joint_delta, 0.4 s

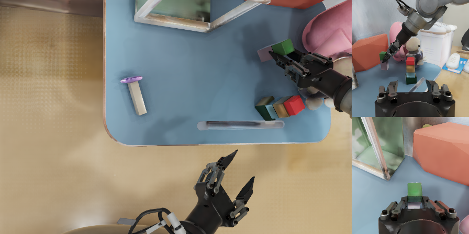R joints 19 39 -67 81 81 -33 -3, 662 -192 97, 53 37 -76, 58 -82 0, 27. L joints 34 -46 41 -125 -47 19 -31, 400 -95 161, 66 -66 -34, -71 -71 0, 61. Camera 402 280 716, 11 -38 -92, 14 -91 39

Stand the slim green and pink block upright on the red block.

R606387475602440444370488 L500500500500500500500501
